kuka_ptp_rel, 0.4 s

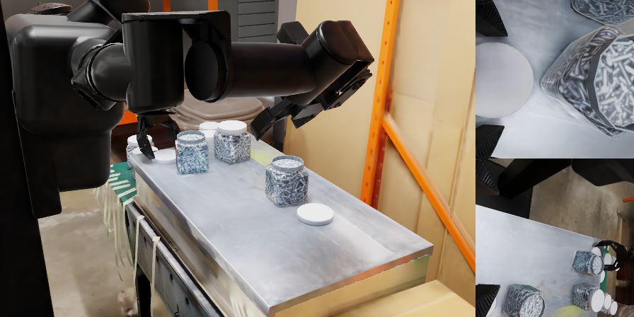R joints -46 -107 45 -112 -56 -6 85, 293 -323 446, -11 68 -72, 99 17 0, 103. L joints -100 96 -123 -139 39 41 -29, 282 261 174, 14 -40 -91, -94 -34 0, 103. Camera -245 -1157 813, 44 81 -39, 88 -48 0

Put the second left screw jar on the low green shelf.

L: PTP_REL {A1 -0.57, A2 0.73, A3 0.79, A4 -0.90, A5 0.09, A6 1.08, A7 -1.11}
